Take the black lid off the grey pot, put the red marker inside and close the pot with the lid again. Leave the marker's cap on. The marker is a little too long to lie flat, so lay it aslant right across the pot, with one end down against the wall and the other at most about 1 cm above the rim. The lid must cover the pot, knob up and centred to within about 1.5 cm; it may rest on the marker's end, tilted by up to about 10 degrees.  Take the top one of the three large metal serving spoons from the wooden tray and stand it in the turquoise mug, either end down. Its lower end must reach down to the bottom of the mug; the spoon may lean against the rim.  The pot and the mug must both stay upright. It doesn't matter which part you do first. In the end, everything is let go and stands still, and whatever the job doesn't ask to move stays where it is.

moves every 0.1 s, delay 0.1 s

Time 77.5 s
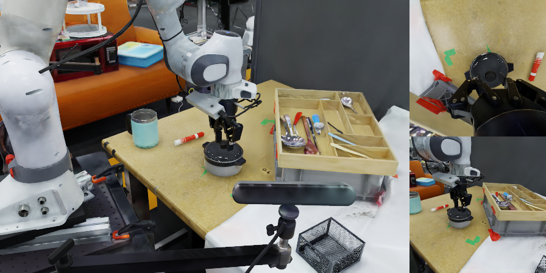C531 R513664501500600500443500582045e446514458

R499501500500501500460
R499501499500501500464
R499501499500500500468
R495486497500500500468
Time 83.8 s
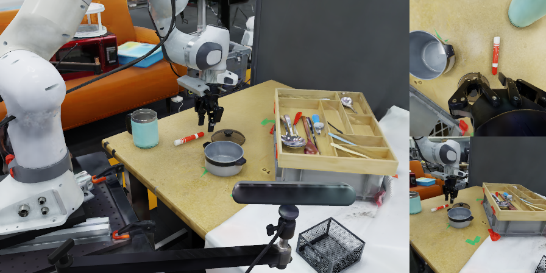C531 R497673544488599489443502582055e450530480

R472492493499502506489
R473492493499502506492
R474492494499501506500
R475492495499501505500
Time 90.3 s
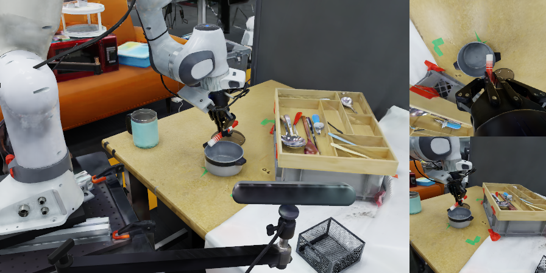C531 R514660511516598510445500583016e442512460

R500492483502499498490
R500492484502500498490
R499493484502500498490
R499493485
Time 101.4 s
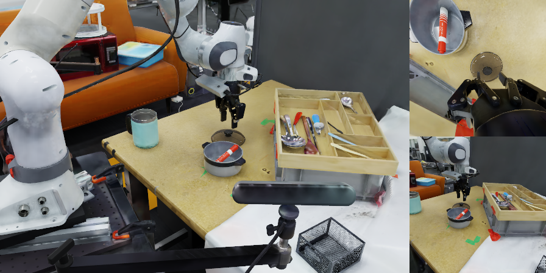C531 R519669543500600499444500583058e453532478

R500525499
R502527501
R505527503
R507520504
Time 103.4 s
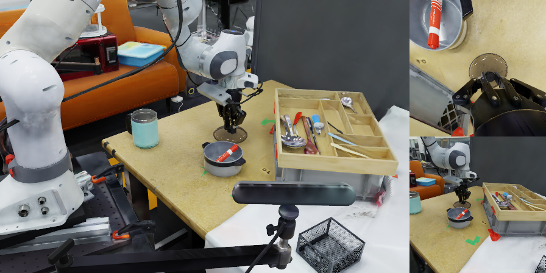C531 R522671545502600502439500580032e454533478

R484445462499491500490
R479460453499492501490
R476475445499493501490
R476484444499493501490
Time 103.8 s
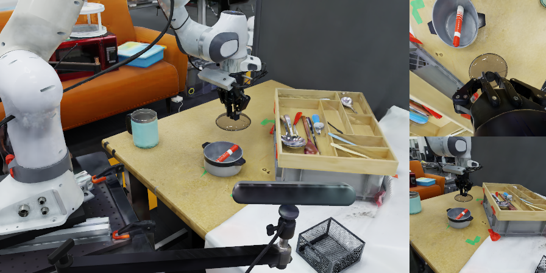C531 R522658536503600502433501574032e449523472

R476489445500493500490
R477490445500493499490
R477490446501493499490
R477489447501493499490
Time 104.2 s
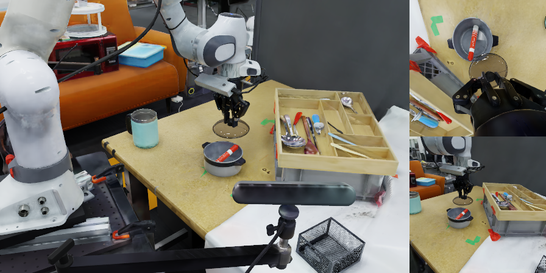C531 R519658521503600502429501570032e446517465

R477488447501493499490
R478488450501493499490
R479488456501494499490
R481489467501496499490
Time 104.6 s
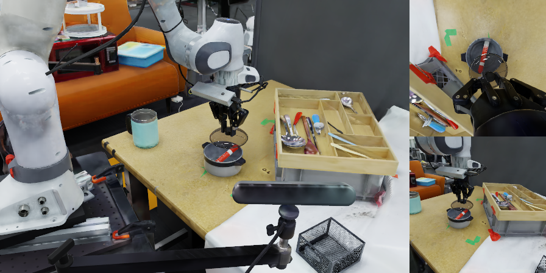C531 R516658507504600502424502565032e444513459

R483495476501497499490
R484500484502497499490
R486503487
R488502491
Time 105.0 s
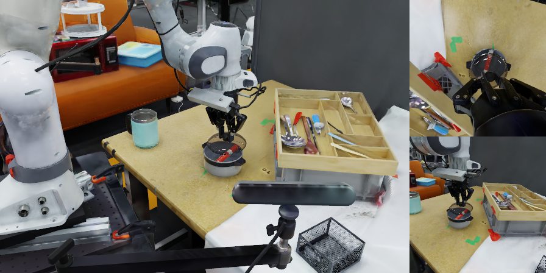C531 R514659501505600503422502563032e442511456

R490502494
R492503498
R492504499
R493505500
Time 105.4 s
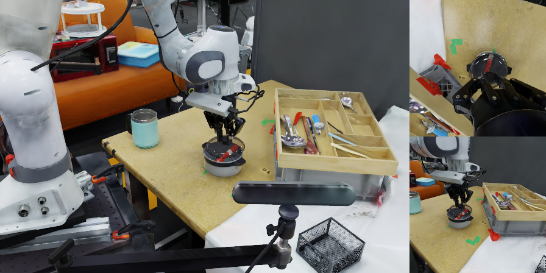C531 R513660499505600503422502563032e443511456

R493507500
R494507500
R494505500
R495503500
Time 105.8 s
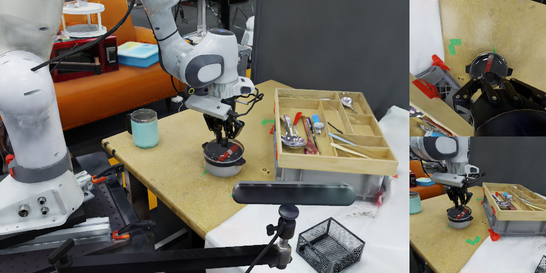C531 R512663499505600503422502563032e444512456

R495500500
R495500499
R495500499
R495500499
R495500499
R495500499
R495500499
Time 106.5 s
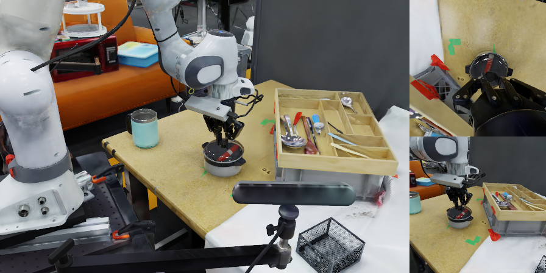C531 R512663500505600504422502563032e444512456

R495499499
R495499499
R496499498
R498499498
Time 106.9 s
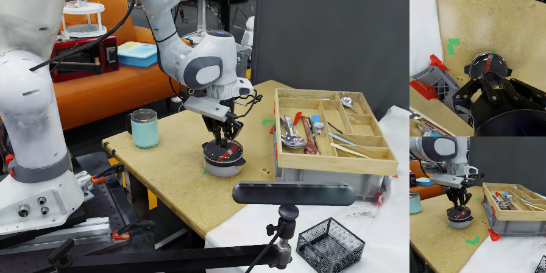C531 R512663500505600504422501562032e444512456

R499499498
R500499498
R500499498
R501499499
R501499499
R501499499
R501499499
R501499499
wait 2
R501499500499501500523
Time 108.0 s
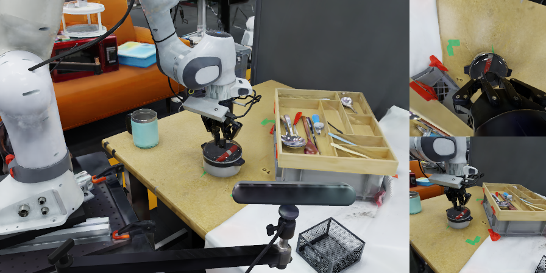C531 R511663499505600504422501562032e444512456

R501498500499501500523
R501498500499501500523
R502498501500501500516
R502498501500500500507
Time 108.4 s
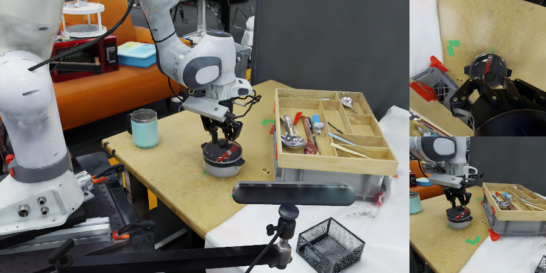C531 R511663499505600503422502562055e444512456

R501498502
R501487502
R501475502
R503462502
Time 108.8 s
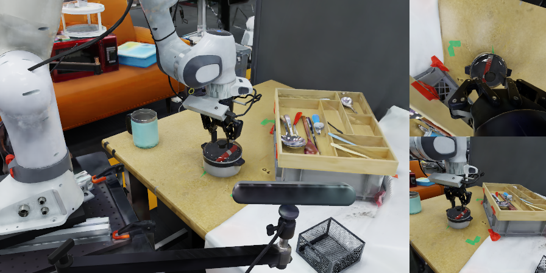C531 R511661499505600503422502562055e442510455

R504454503500499500500
R512447504496493503500
R520444505492488505500
R532454507490484506500
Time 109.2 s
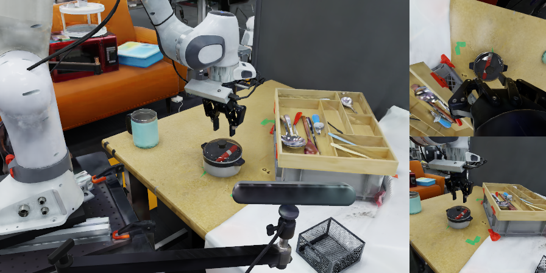C531 R513646498503600498420503560055e436507452

R542467508490482505500
R539484509492485505500
R543499510492484506500
R548509510491483507500
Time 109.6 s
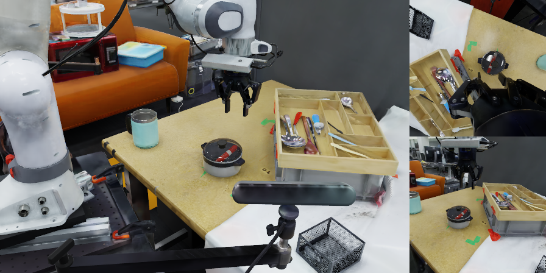C531 R523634498500599487413506548055e436507452

R547513511492485506500
R551516512492485506500
R553517513491484507500
R554517513491484507500
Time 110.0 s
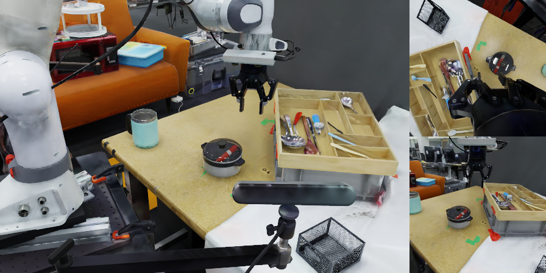C531 R535634497498597477407506536055e446514457

R555517515492484507467
R553518515492485506466
R548518515493486506470
R541518515494488505480
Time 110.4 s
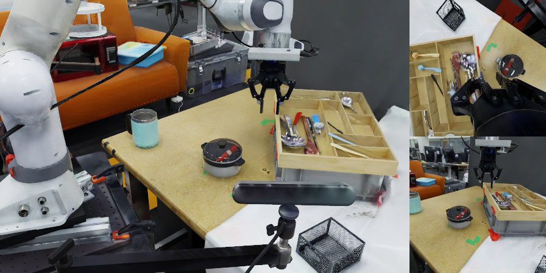C531 R548634497496594467403505524033e455523462

R530517515497490505490
R526516514498491504500
R523515512498492504500
R521514511498492504500
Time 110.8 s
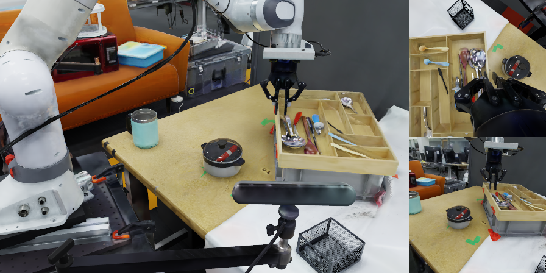C531 R555635498496593463402503519022e461530465

R519515511498492503500
R518515511499493503500
R516516511499493503500
R516515510499493503500
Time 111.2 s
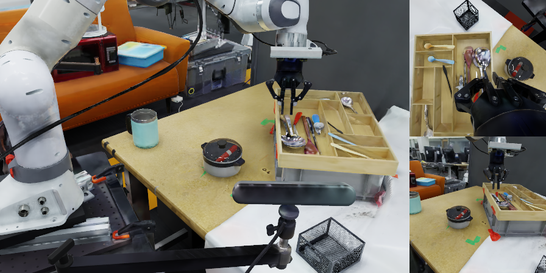C531 R558635499496592461401503516022e463535467

R515516510499493503500
R512516510500494503500
R509516510500495503500
R506515509501495503500
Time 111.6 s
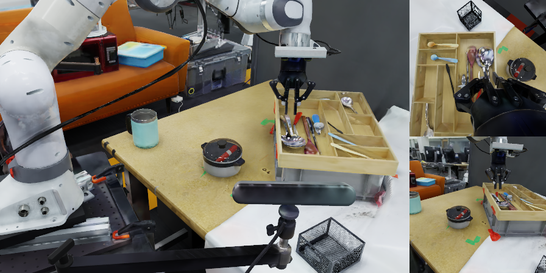C531 R561635499496591459401502514022e465538468

R505514509501495503500
R504514508501495502500
R504514508501496502500
R503514508501497502500
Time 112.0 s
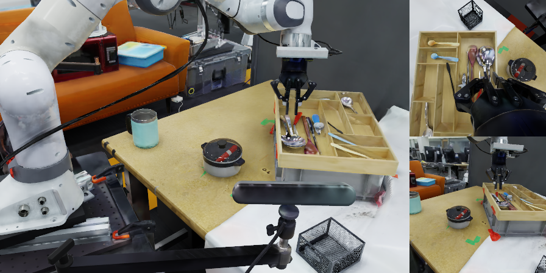C531 R561637500496591459401501512022e466540469

R503510506
R502506504
R501501502
R500498501
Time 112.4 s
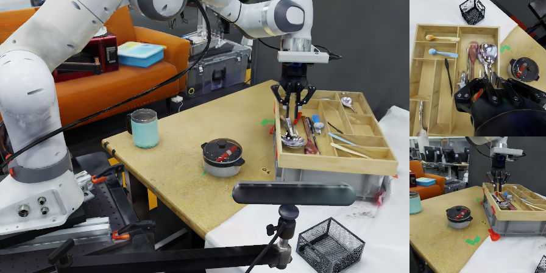C531 R563640501496591459400500509022e467543470

R498498501
R497499501
R496499500
R497499499
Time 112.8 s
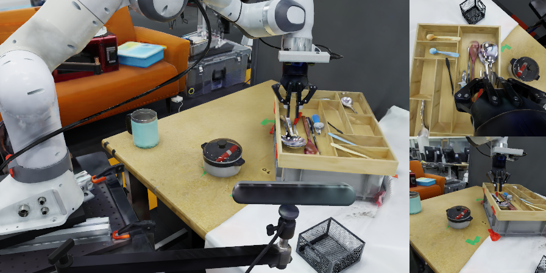C531 R563639501496591460400500510022e467543470

R497499499
R498499499
R498499499
R498499499
R495502497504499503487
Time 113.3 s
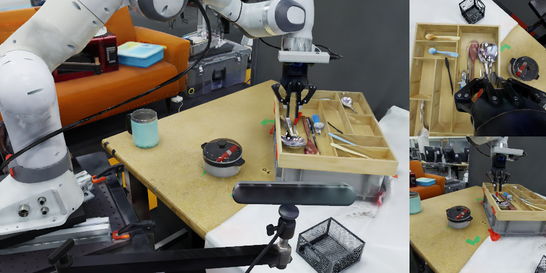C531 R563639501496591460401500510022e467543469

R492505496508499506487
R491508495511499508490
R492509495512499508500
R493510497512499507500
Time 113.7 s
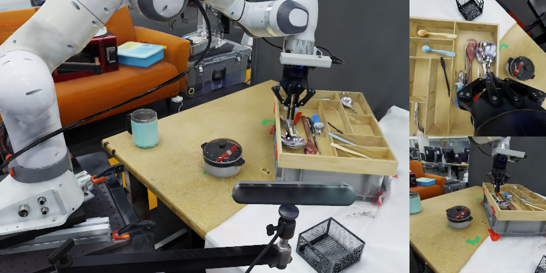C531 R561641500489594466401492509009e468542467

R495508500510499504500
R496509503510499504500
R496509504510499504500
R497509505510499504500
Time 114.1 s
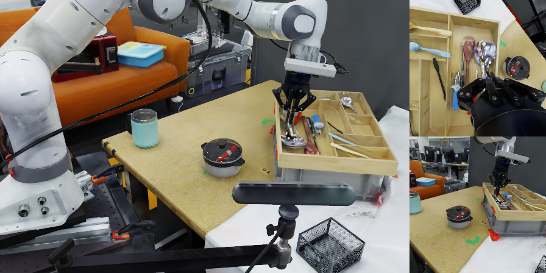C531 R559643499483595474402485508009e469542464

R499508504508499502500
R500506503505499500500
R501506504504499499500
R501505505503499499500
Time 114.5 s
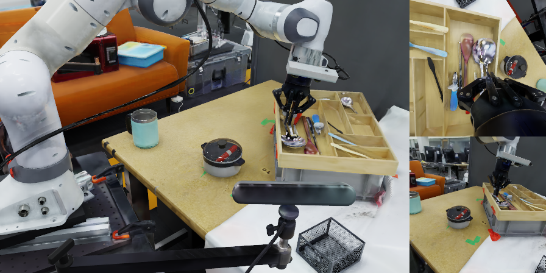C531 R559644499480596478402482507009e470542462

R501504505
R501504504
R501504502
R501503500
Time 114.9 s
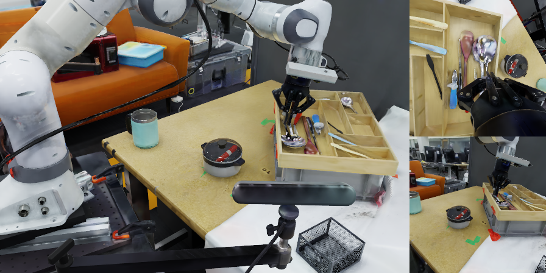C531 R559645501481596480402482506009e470542462

hold
hold
R500498499
R500498499
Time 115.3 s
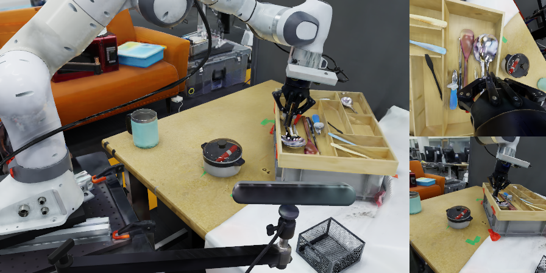C531 R559645501481596481402482506009e470542461

R500498499
R500499498
hold
hold
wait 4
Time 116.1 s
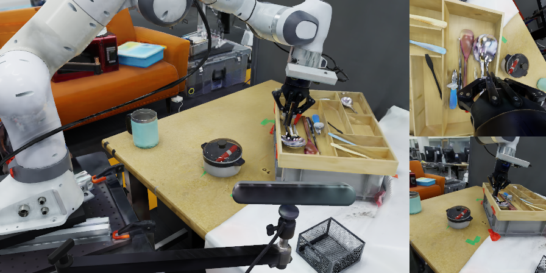C531 R559645500481596481402482506009e470542461

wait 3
R501502500
R501505500
R501507500
R502510500
R502511501
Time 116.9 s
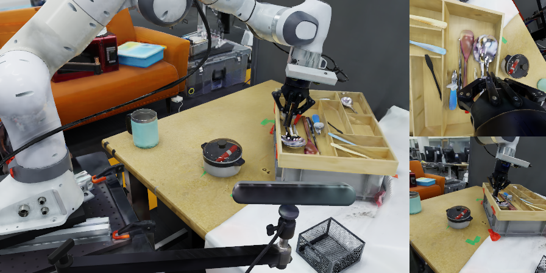C531 R558646500481596480402482506009e470542461

R503512501
R504511501
R504510501
R504510501
R504510501
R504510501
R504510501
R503510501
R503510501
R503509501
R503509501
R503509501
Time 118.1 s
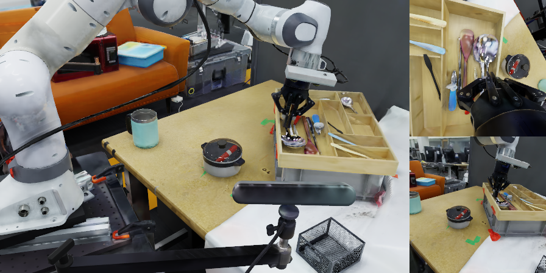C531 R559646500482596480402482505009e470542461

R503509501
R503509501
R503506501
R503504501
R503501501
R503498501
R503498501
R502498501
R502498501
R502498501
R502498501
R502498501
R502498501
R502498501
R502498501
R501498501
R500498501
R499498501
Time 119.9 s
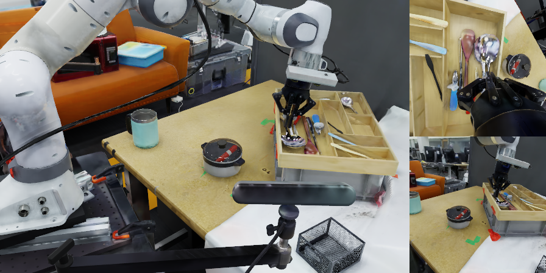C531 R559646500482596481402483506009e470542461

R499498501
R498498500
R498498500
R498499500
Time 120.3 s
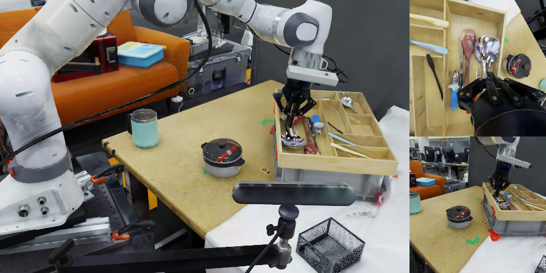C531 R560646500482596480402483506009e470542461

R498499501
hold
hold
hold
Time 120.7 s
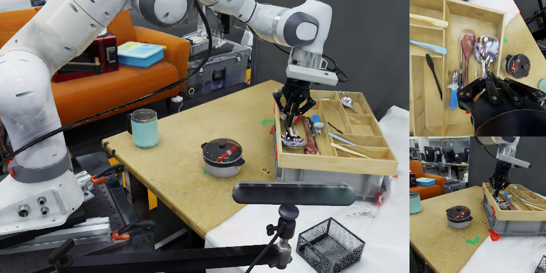C531 R559646500482596480402482506009e470542462

hold
hold
R500501500
R500503500
R500504500
R500506500
R500507500
R501508501
R501508501
R501508501
R501508501
R500508501
R500507501
R500507501
R500507501
R500507501
R500507501
R500507501
R500507501
R500507501
R500507501
R500503501
R500499501
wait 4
R500499501500501500508
R500499501500501500508
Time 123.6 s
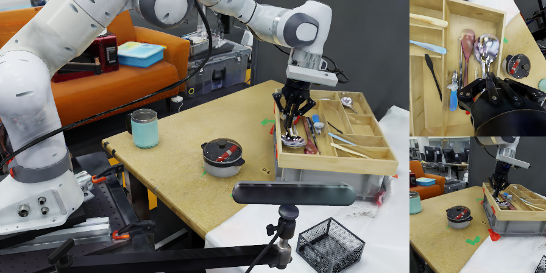C531 R559646500481596480402482506011e470543462

R500499500500501500505
R500498501
R500498500
R500498500
R500498500
R500498500
R500498500
R500498500
R500498500
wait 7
R499497499
R500495499500500502500
R500494500500500506486
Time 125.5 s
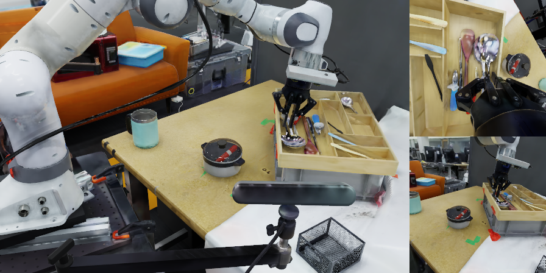C531 R559646500481596480402482507017e471544462

R501494500501500509486
R503498502502499512489
R505503503503498514500
R507507504503497514500
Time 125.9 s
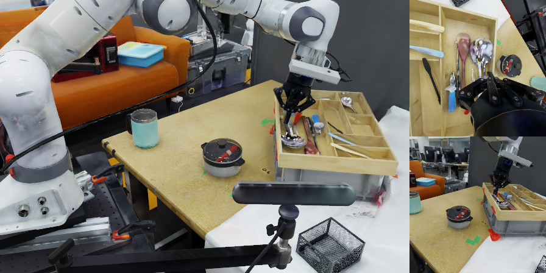C531 R557642499470593479405471509002e473550463

R509510505504497513500
R510511505504498508500
R518505507506499500497
R518504506506499497498
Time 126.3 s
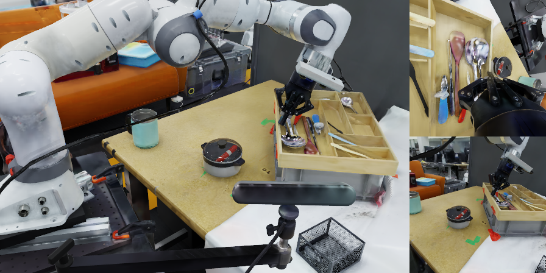C531 R555644500459589479409460508002e477566466

R512504502504499498498
R509504499503498499500
R507504498503498499500
R506503498
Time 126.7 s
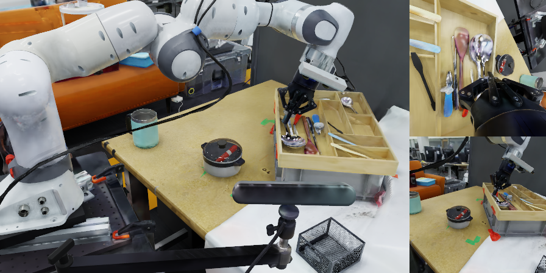C531 R557644501460590481408461507000e477574467

R505501498
R503499498
R501498498
R500498498
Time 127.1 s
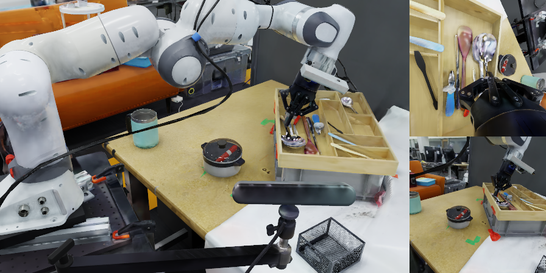C531 R559645501461590482408461505000e478577467

R499498498
R499498499
R498498500e500497500
R498499501e500497500
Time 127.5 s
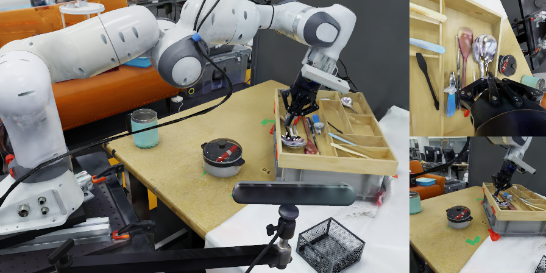C531 R559645500461590483408461505000e478576466

R499498500e500497500
R500498500e499499501
R500500500499503499500
R500503500498503499500
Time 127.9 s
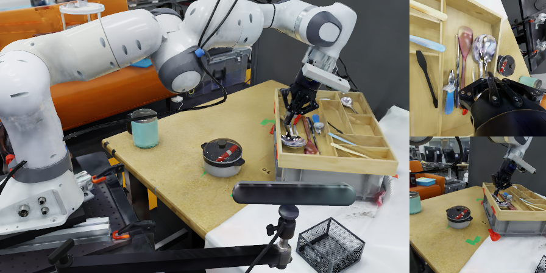C531 R559644500460590484408460503000e478575465

R499504500497503499500
R500503500497502499500
R500502500497502499500
R500501500497502499500
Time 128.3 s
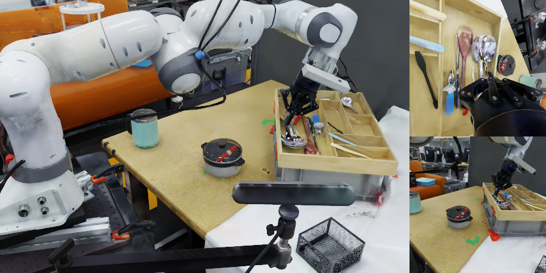C531 R558644500460590483408460504000e478575465

hold
hold
hold
hold
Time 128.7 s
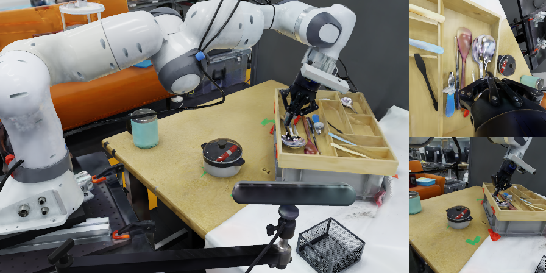C531 R558645500460590482408461506000e478576466

hold
R501500503501499499500e500499500
R502499507502498499500e501490497
R503497512504497498500e502478492
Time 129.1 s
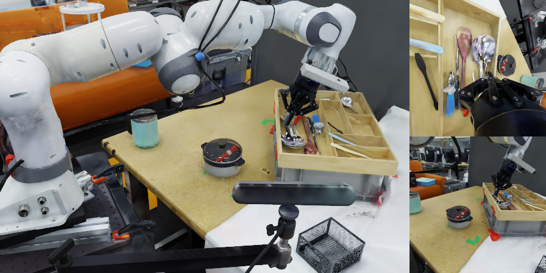C531 R558645501460590482408461506000e478575466

R504495515507497497500e502464486
R504493510508497496500e502447478
R501493500509499498500e501434470
R495494489509503500500e498428465
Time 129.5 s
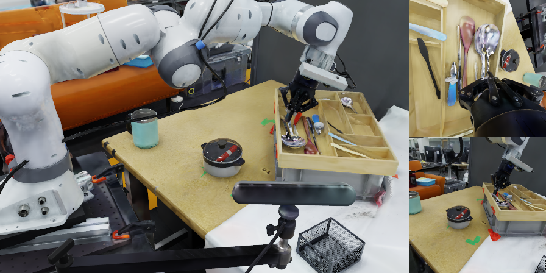C531 R561644507466593488406466502000e478570464

R492495477508506500500e495428465
R490497471507506500500e492432467
R488498470505505501500e491442473
R487498475503503502500e492456480
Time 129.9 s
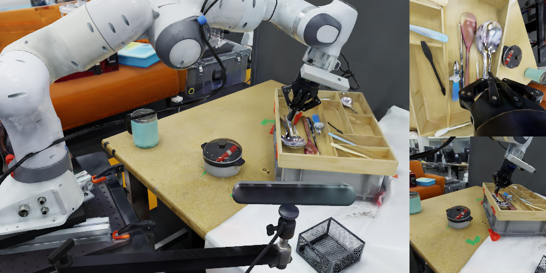C531 R562644505466594497406467505000e478559459

R488499481
R490500487
R492501490
R494501490
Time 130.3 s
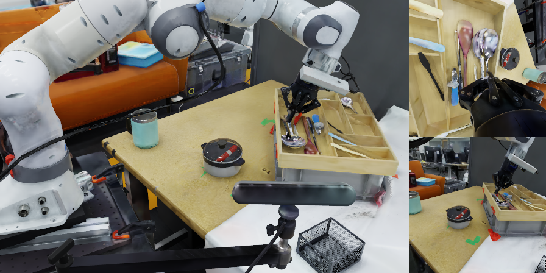C531 R560643503466594498406466507000e477553456

R493501490
R489504492
R486508496
R486512499499499503500
